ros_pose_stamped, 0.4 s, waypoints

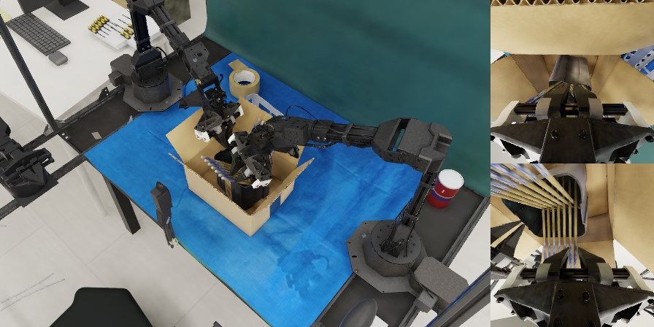R -143 -64 169, -32 31 -90, -36 -91 -18, 16. L -64 50 144, -5 -33 -94, 100 2 -6, 0. Camera -617 -523 1074, 46 41 -79, 67 -74 0
right_pose: {position: {x: -0.1435, y: -0.0636, z: 0.1694}, orientation: {x: -0.960, y: 0.163, z: 0.189, w: 0.129}}
right_gripper: {position: 0.0160}
left_pose: {position: {x: -0.0645, y: 0.0498, z: 0.1437}, orientation: {x: 0.686, y: 0.708, z: -0.135, w: 0.099}}
left_gripper: {position: 0.0000}

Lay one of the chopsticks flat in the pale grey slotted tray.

right_pose: {position: {x: -0.1492, y: -0.0695, z: 0.1617}, orientation: {x: -0.962, y: 0.158, z: 0.188, w: 0.119}}
right_gripper: {position: 0.0156}
left_pose: {position: {x: -0.0638, y: 0.0518, z: 0.1378}, orientation: {x: 0.688, y: 0.708, z: -0.127, w: 0.092}}
